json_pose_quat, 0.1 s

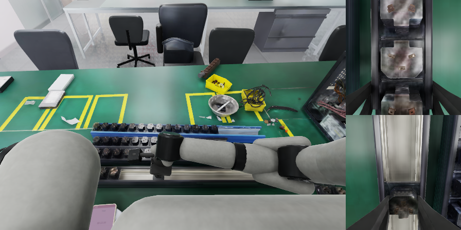R 350 110 79, 0 18 -98, 100 -1 0, 32. L 350 479 48, -1 -43 -90, -100 0 1, 62. Base. Camera 62 60 670, 70 0 -72, 0 -100 0
{"right": {"position": [0.350, 0.110, 0.079], "rotation": [0.063, -0.706, -0.703, -0.066], "gripper": 0.032}, "left": {"position": [0.350, 0.479, 0.048], "rotation": [0.160, 0.689, -0.691, 0.153], "gripper": 0.062}, "base": [0.000, 0.000, 0.000]}

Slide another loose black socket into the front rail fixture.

{"right": {"position": [0.350, 0.134, 0.079], "rotation": [0.064, -0.705, -0.703, -0.065], "gripper": 0.028}, "left": {"position": [0.352, 0.478, 0.050], "rotation": [0.159, 0.688, -0.691, 0.157], "gripper": 0.021}}
